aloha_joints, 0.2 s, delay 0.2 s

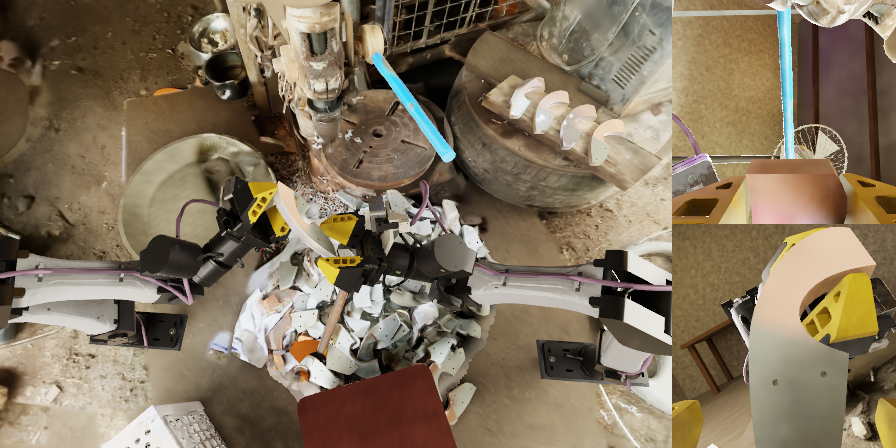R joints 74 113 70 62 -13 33, 121 56 458, 4 95 31, 89 10 -45, 77. L joints -72 82 39 69 -19 -102, 176 127 512, 57 -70 42, 3 54 84, 39. Camera -81 0 1021, 39 7 -92, 7 -100 -4
[-1.263, 1.428, 0.682, 1.210, -0.340, -1.775, 0.41, 1.288, 1.977, 1.219, 1.080, -0.223, 0.568, 0.82]

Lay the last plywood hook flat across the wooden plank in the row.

[-1.264, 1.428, 0.682, 1.210, -0.340, -1.775, 0.00, 1.286, 1.990, 1.237, 1.077, -0.212, 0.572, 0.83]
